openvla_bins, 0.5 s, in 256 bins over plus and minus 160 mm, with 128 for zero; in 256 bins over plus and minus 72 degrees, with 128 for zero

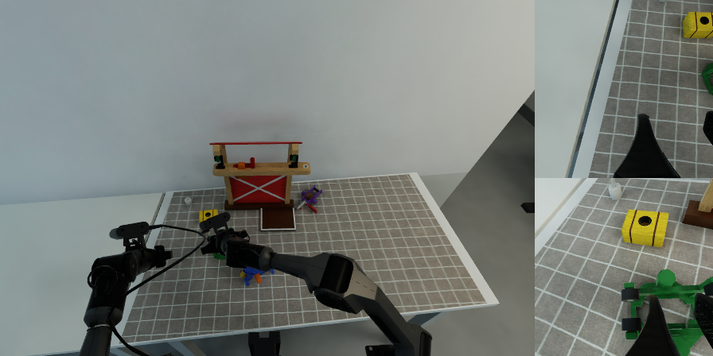R -153 194 902, -30 0 95, 90 -32 28, 28. L -322 218 757, -10 18 98, 98 -16 13, 51. Camera 889, 0 -67 -75

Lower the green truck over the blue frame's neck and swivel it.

121 125 145 128 128 128 70 128 128 128 128 128 128 130
